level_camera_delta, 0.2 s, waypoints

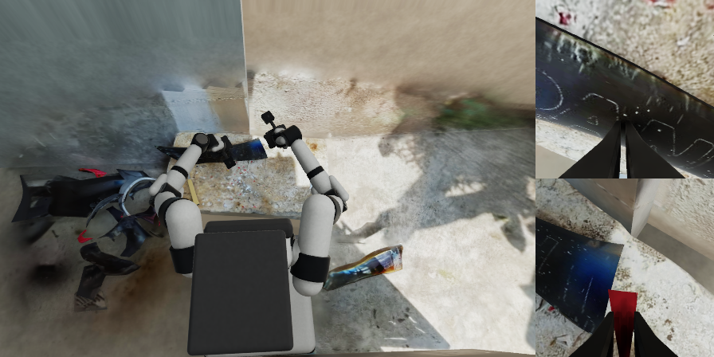R 21 1070 755, -35 79 50, 81 -2 58, 13. L -201 1167 735, -1 96 26, -84 13 -52, 3. Camera 1201, 1 89 46, 100 -1 0

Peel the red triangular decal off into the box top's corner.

R499499501501500500495 L498502500499500500501
